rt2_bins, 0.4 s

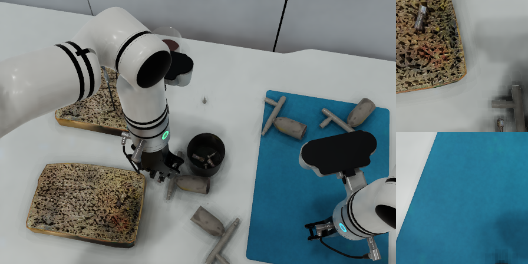R 327 -160 20, 10 4 -99, 35 -94 0, 2. L 369 129 39, -5 -2 -100, -13 -99 3, 13. Camera 114 10 775, 42 8 -90, 19 -98 0

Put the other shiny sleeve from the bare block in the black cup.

0 128 128 128 128 128 128 255 132 129 122 128 128 128 197
